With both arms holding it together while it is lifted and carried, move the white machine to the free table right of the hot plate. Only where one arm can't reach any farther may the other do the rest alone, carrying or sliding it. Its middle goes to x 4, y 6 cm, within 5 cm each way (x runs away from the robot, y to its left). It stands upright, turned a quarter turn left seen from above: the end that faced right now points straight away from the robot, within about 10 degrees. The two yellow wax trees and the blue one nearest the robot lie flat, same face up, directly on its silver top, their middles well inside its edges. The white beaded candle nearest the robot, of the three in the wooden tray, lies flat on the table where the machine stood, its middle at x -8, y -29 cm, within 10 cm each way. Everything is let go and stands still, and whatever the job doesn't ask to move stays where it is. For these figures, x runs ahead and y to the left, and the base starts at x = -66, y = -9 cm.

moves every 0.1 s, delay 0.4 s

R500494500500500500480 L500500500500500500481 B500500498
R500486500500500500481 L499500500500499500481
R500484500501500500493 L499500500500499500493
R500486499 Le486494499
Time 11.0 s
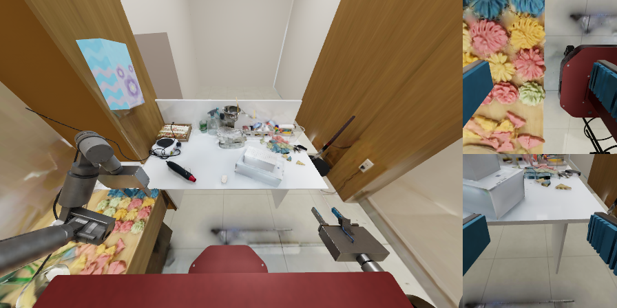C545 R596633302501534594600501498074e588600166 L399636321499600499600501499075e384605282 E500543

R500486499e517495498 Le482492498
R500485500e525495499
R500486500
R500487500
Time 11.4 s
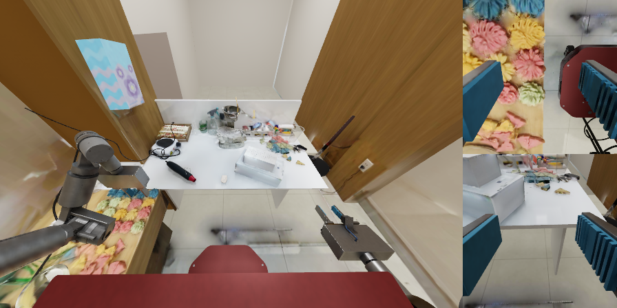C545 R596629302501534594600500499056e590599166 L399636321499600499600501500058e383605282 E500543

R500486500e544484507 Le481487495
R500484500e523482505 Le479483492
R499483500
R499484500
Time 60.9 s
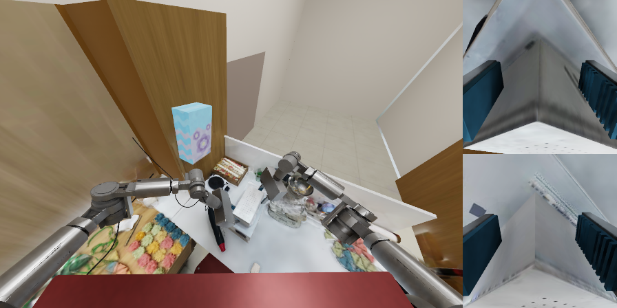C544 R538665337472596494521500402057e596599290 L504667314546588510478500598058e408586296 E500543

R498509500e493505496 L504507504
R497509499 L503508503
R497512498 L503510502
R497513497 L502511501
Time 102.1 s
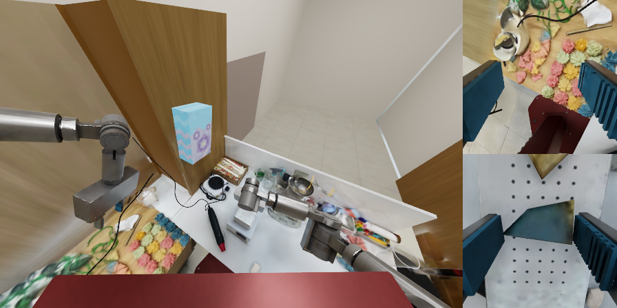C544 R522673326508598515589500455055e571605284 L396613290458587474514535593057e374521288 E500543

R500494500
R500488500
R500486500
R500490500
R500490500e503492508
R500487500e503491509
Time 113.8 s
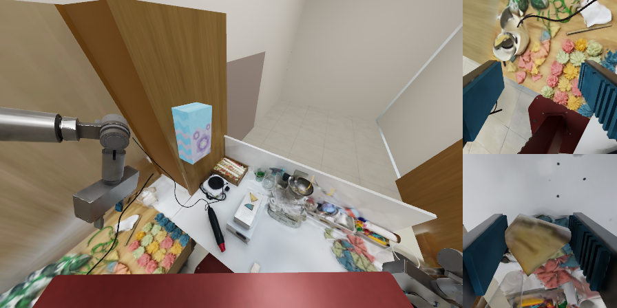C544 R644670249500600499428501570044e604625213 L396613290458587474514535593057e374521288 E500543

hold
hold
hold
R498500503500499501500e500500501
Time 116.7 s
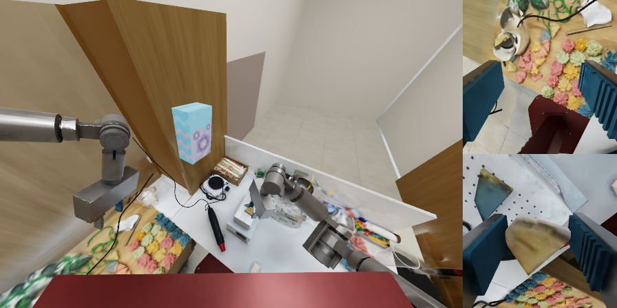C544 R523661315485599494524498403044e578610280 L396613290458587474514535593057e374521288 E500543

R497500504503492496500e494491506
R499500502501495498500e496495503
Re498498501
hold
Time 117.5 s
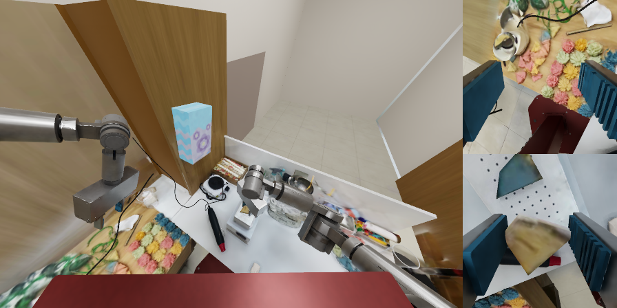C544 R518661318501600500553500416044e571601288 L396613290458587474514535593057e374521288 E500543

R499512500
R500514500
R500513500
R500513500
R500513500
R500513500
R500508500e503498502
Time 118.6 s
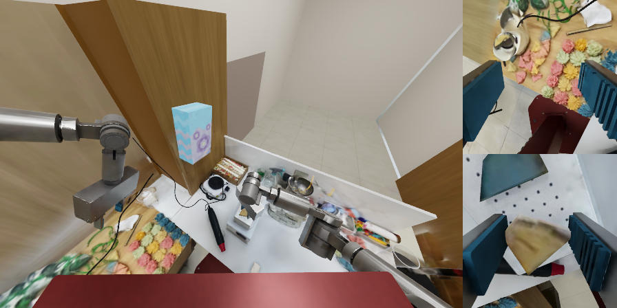C544 R518671317500600500554500416044e571603285 L396613290458587474514535593057e374521288 E500543

R500500500500500500507
hold
hold
hold
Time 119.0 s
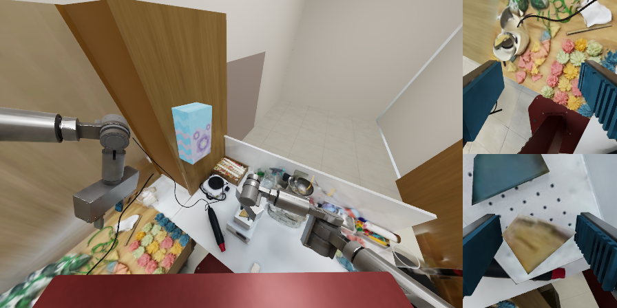C544 R518673318500600500554500416055e572603286 L396613290458587474514535593057e374521288 E500543

R500494500
R500488500
R500486500
R500490500
R500490501
R500487500
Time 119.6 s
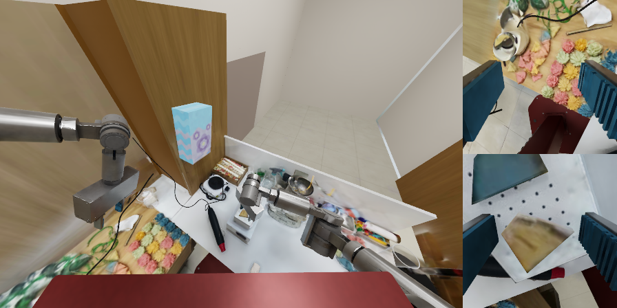C544 R518672317500600500554500416061e572603286 L396613290458587474514535593057e374521288 E500543

R500486500
R500486500
R500486500
R500486500
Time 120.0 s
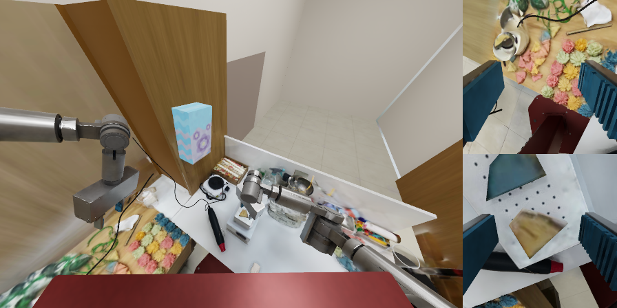C544 R518668318500600500554500416061e572601287 L396613290458587474514535593057e374521288 E500543

R500486500
R500486501
R500486500
R500486500
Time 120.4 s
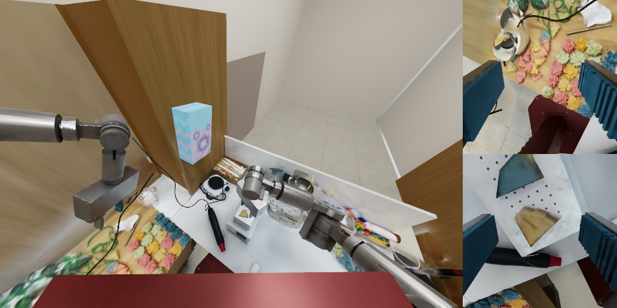C544 R518661318501600500554500416061e572599289 L396613290458587474514535593057e374521288 E500543

R500486500
R500486500
R500486500
R499486501
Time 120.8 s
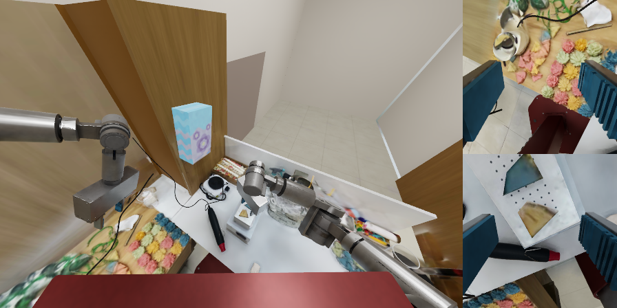C544 R518655318500600500554500416061e572597291 L396613290458587474514535593057e374521288 E500543

R500485500
R500486500
R500492500
R500498500
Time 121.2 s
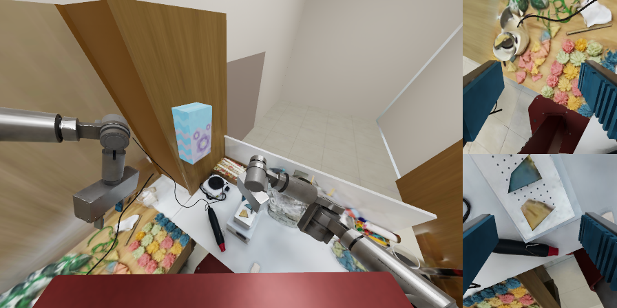C544 R518650318500600500553500415061e571595292 L396613290458587474514535593057e374521288 E500543

hold
hold
B500498494
B499496488
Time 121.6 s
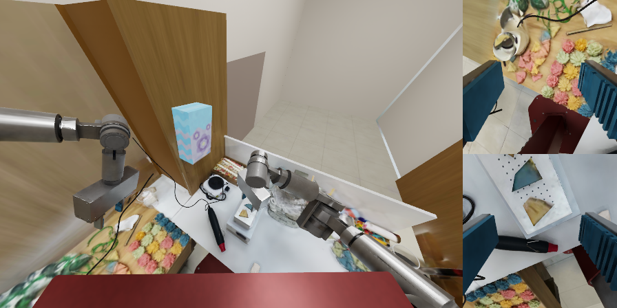C544 R518645318500600500554500416061e571593293 L396613290458587474514535593057e374521288 E500543

B499494483
B499492482
B499492481
B499492481
B499492481
B499492481
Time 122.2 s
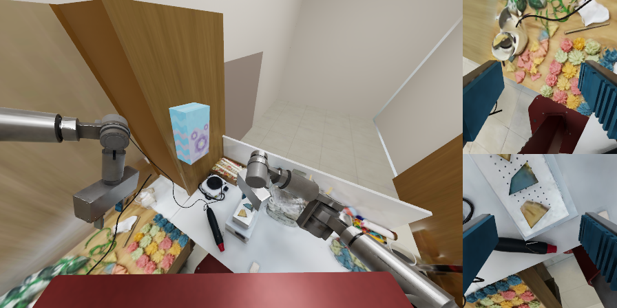C544 R519645318500600500553500415061e571593293 L396613290458587474515535592057e375521289 E500543

B499492481
B499493481
B500493480
B500493480
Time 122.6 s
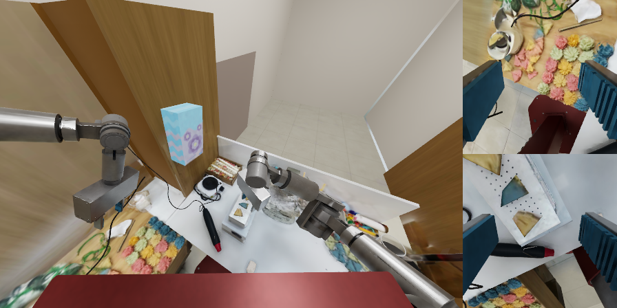C544 R524648317500600500553500415061e577596292 L402616290458587474515535592057e380524288 E500543

B499492481
B499492481
B499492481
B499492481
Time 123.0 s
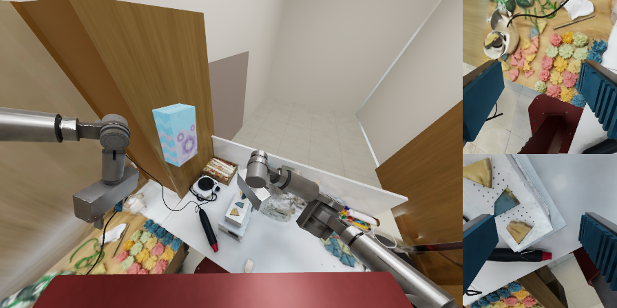C544 R523647318500600500553500415061e576595293 L401615291458587474515535592057e379523289 E500543

B499492480
B499492480
B499492481
B499493481
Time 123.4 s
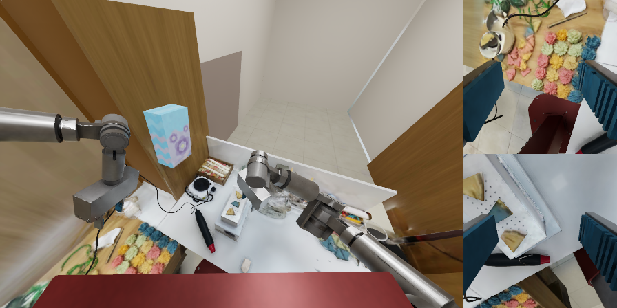C544 R522647316500600500553500415061e574594291 L399615289458587474515535592057e378523287 E500543

B499493481
B500493481
B500492480
B500492480
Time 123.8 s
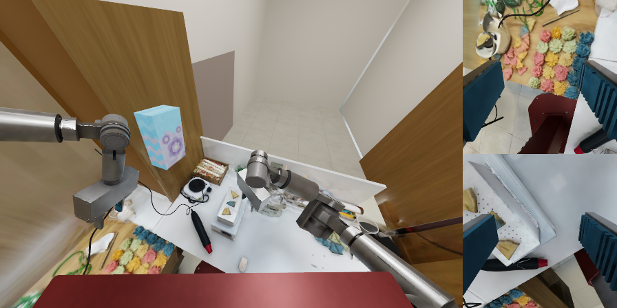C545 R524649315500600500553500415061e576596291 L402617289458587474515535592057e380525287 E500543

B499492481
B499492481
B499492481
B499492481
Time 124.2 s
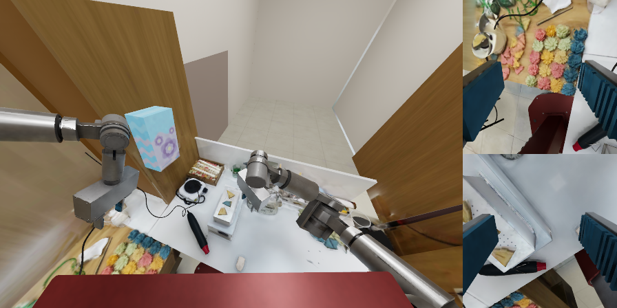C545 R523648315500600500552500415061e575595290 L400616290457587474516535592057e379524288 E500543

B499492480
B499493480
B499493481
B499493481
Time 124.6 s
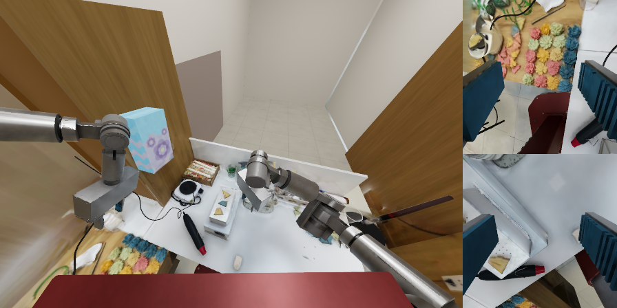C544 R522647315500600500552500415061e575594290 L400615288458587474516535592057e378523287 E500543

B500492481
B500492481
B500492480
B499492480
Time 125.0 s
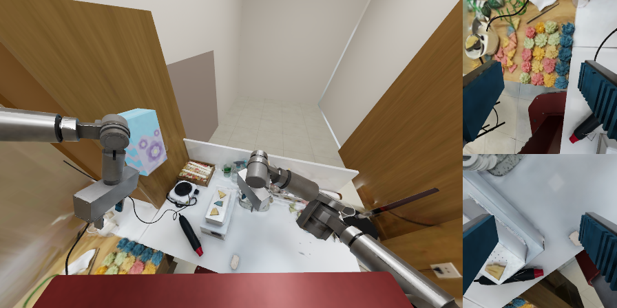C545 R520647313500600500553500415061e572595288 L397615285458587474515535592057e376523284 E500543

B499492480
B499492481
B499493481
B499493481
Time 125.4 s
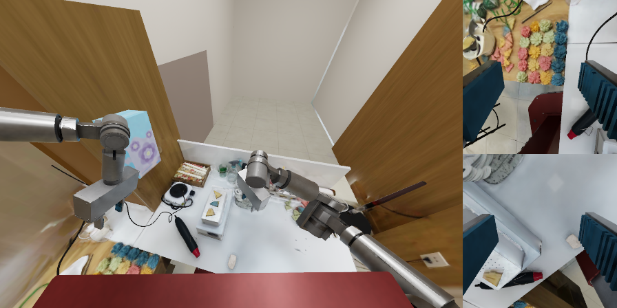C544 R519644314500600500552500415061e571592289 L396612288457587474516535592057e375520287 E500543

B500493481
B500492481
B500492481
B499492480
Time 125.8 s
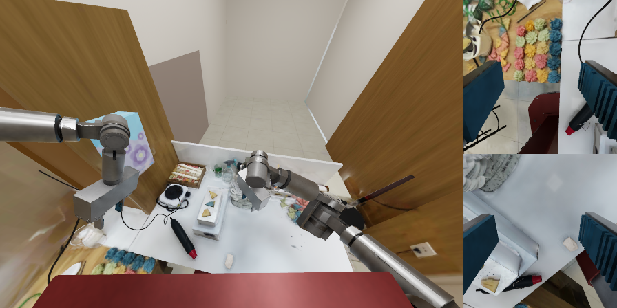C545 R523648316500600500552500415061e576595290 L401616290457587474516535592057e379524288 E500543

B499492480
B499493480
B499493481
B499493481
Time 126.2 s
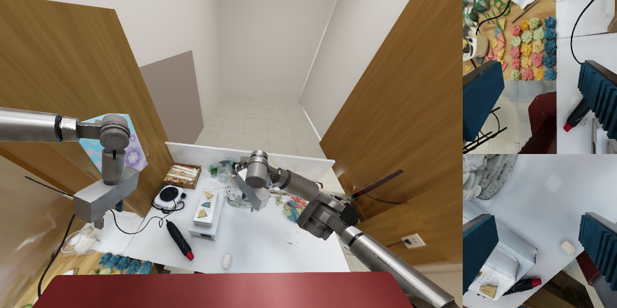C544 R522643314500600500552500415061e574590289 L399611288458587474516535592057e378519286 E500543

B499492481
B499492481
B499492481
B499493481
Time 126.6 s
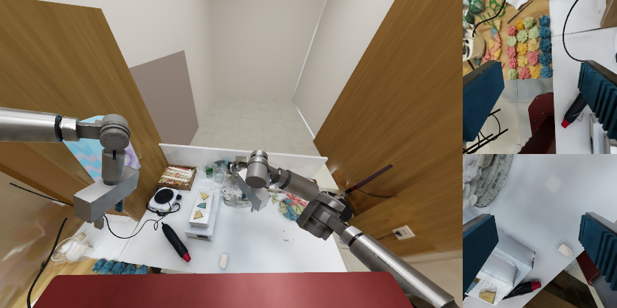C543 R523645320500600500554500416061e576593296 L401614292458587474514535593057e380522290 E500543

B499493481
B499493481
B499492481
B498492481
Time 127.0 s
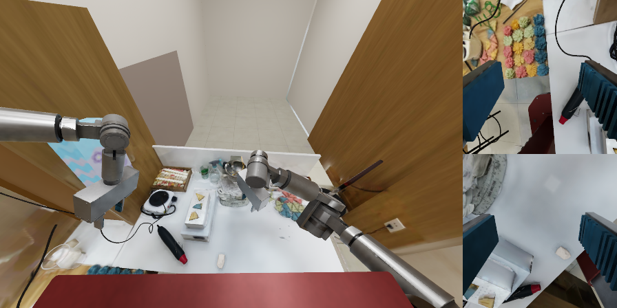C544 R523646318500600500553500415061e575594293 L400614292458587474516535592057e379522290 E500543

B498492480
B498493480
B498493480
B498493481
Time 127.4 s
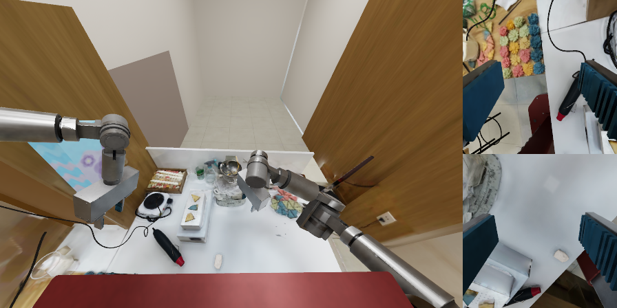C544 R526644323500600500553500415061e578592298 L403613296458587474515535592057e382521294 E500543

B498492481
B499492481
B499492481
B499493481
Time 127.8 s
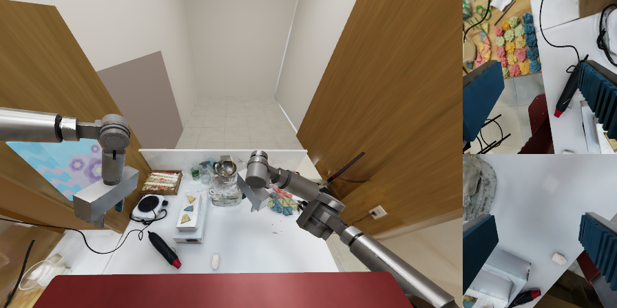C545 R525650318500600500553500415061e577598294 L402619292458587474515535592057e381527290 E500543

B498493481
B498493480
B498492480
B498492481
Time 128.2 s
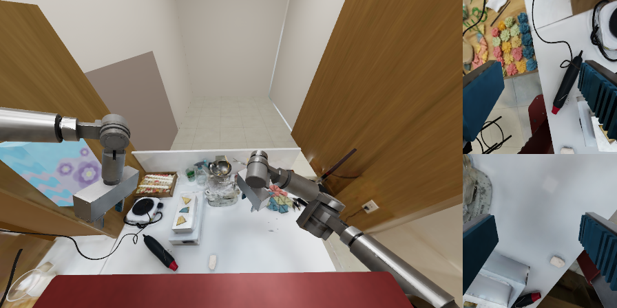C544 R523648317500600500552500415061e575596292 L400616291457587474516535592057e378524290 E500543

B498492481
B498492481
B499493481
B499493481
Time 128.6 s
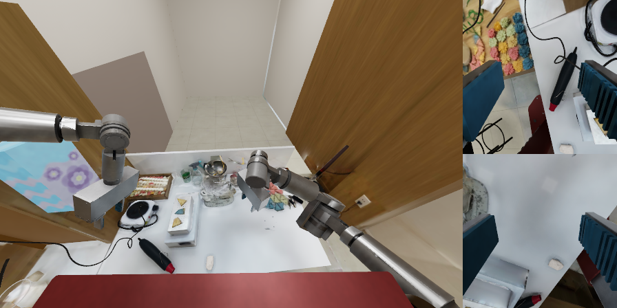C544 R524648318500600500553500415061e576595294 L402616291458587474515535592057e380524289 E500543

B499493481
B498492481
B498492480
B498492480
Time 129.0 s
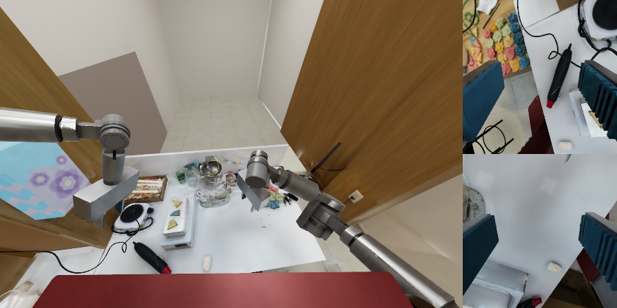C544 R522646317500600500553500415061e575594293 L400615290458587474515535593057e378523288 E500543

B498492480
B498493481
B498493481
B499493481
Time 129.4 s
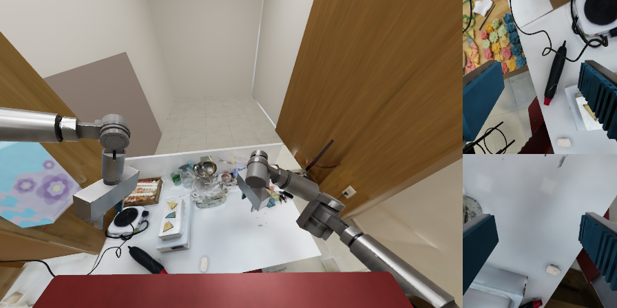C544 R522646317500600500552500415061e574593292 L399614291458587474516535592057e378522289 E500543

B499492481
B499492481
B498492481
B498492481
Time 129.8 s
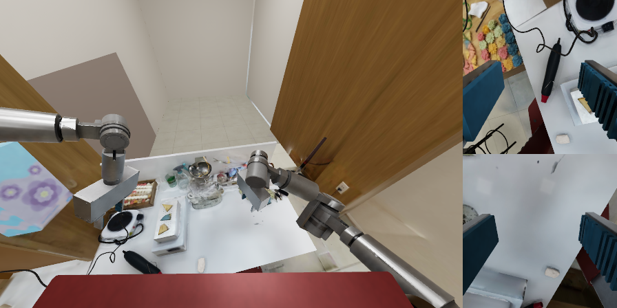C545 R520649317500600500553500415061e572596292 L398617290458587474515535592057e376525288 E500543

B498493481
B498493481
B499493481
B499492480
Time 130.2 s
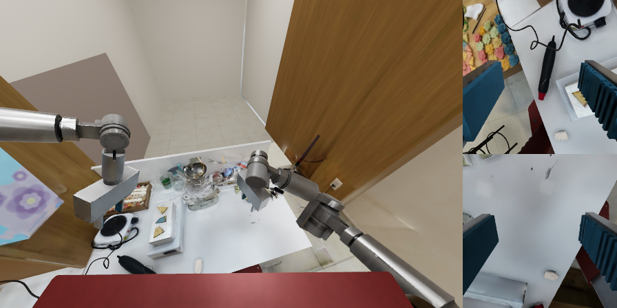C544 R519646316500600500553500415061e572594291 L397615289458587474515535592057e375523288 E500543

B499494486
B499496492
hold
hold
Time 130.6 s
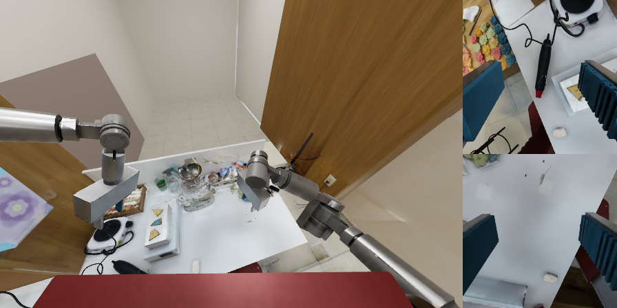C544 R525647313500600500553500415061e577595288 L402616287458587474515535592057e381524285 E500543

hold
hold
L502504501500499498500e498502500
L507515505499496495500e498507503
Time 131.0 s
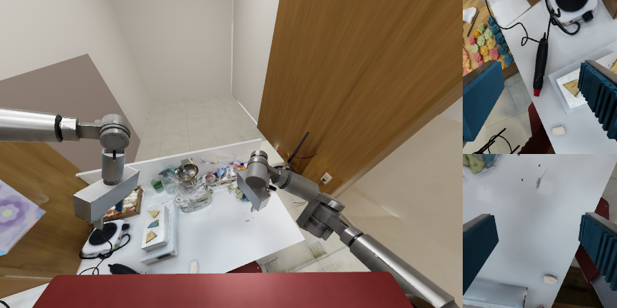C544 R522648316500600500553500415061e575595291 L400616289458587474515535592057e378524287 E500543

L511528512497491492500e499515507
L512542520497487490500e499522510
L507555528499483490500e498528512
L495565536502481491500e497534511
L477573543506482494500e496538510
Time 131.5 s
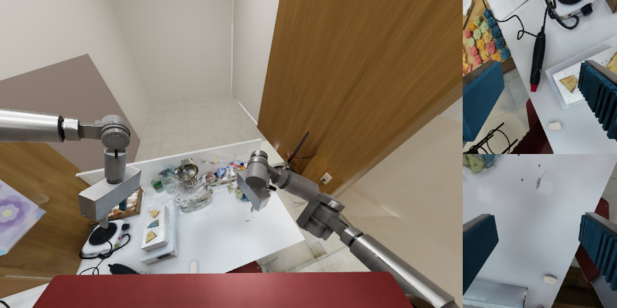C544 R522648316500600500553500415061e575595291 L402620291464589472513535593057e377526288 E500543

L457578546509484499500e496541508
L434578546512486504500e497543506
L415572539513489508500e496542502
L402560532513494513500e496540499
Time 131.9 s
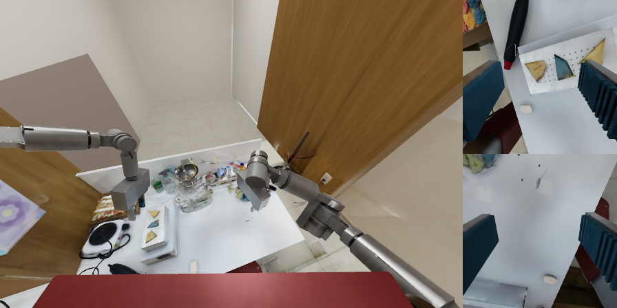C544 R522648316500600500553500415061e575595291 L403641303483593466497534594057e377537292 E500543

L399545524512499516500e496537497
L406529519511502516500e495532495
L420517514509504514500e496526494
L441508510506505512500e497519495
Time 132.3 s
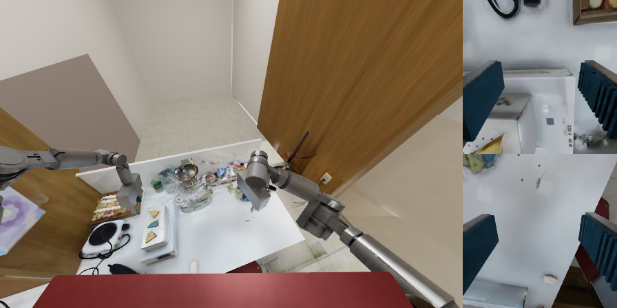C544 R522648316500600500553500415061e575595291 L371677325482597482476513596057e375556295 E500543

L465503504503503508500e499512497
L488501501e500504499
L498500500
hold
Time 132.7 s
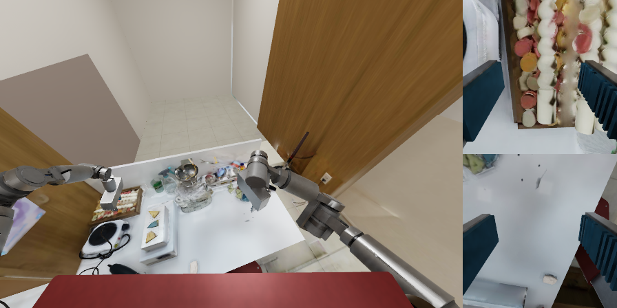C544 R522648316500600500553500415061e575595291 L336688333463593497477495597057e373569293 E500543

hold
hold
L498505499500499500490
L496511498500499500490
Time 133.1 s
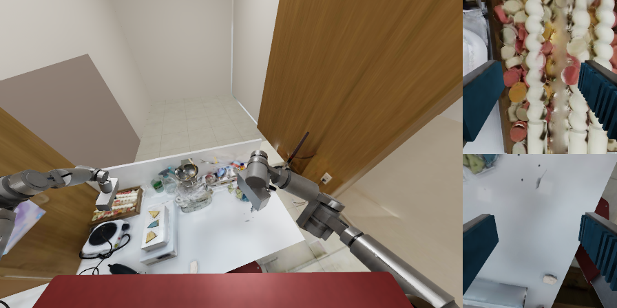C544 R522648316500600500553500415061e575595291 L327689334457590500480491598057e373572293 E500543

L496514498500499499488
L496514497500499499490
L498509497
L500509499
L500512500
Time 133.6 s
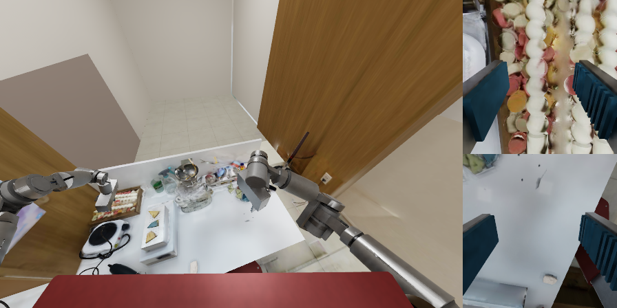C544 R522648316500600500553500415061e575595291 L325692333456590500479490597046e373576291 E500543

L501514498
L501514499
L501509499
L501504498499500500490
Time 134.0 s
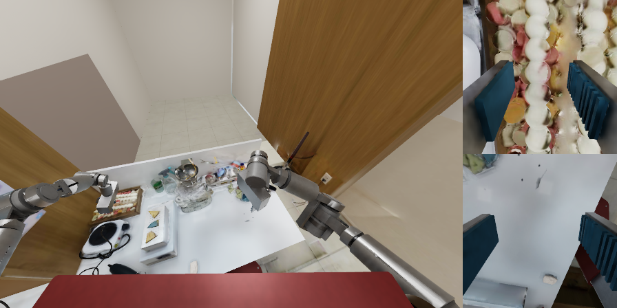C544 R522648316500600500553500415061e575595291 L324696333456590500479490597040e374583289 E500543

L500500500500500500490
L501500500500500500480
L500499501500500500480
L500500500500500500487
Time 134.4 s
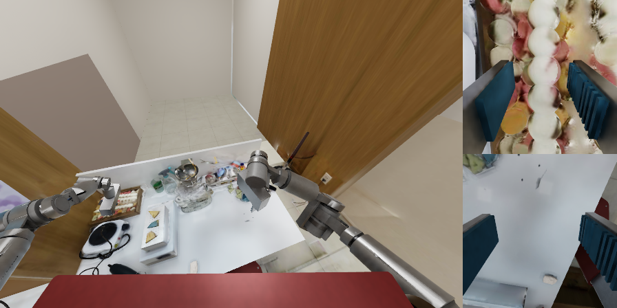C544 R522648316500600500553500415061e575595291 L324701332456590499479491597040e376591286 E500543

L500499500500500500491
L500499500500500500492
L500500500500500500492
L500494500
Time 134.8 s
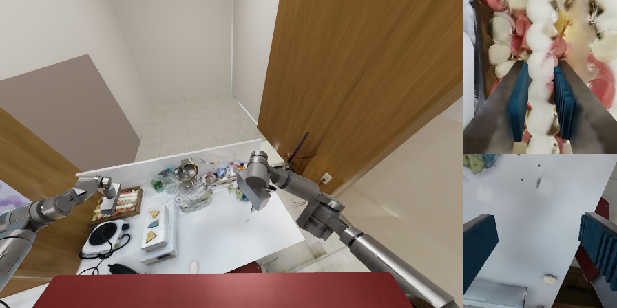C544 R522648316500600500553500415061e575595291 L324701333457590499479491597017e377592286 E500543

L501488500
L500486500
L499484502
L499485501
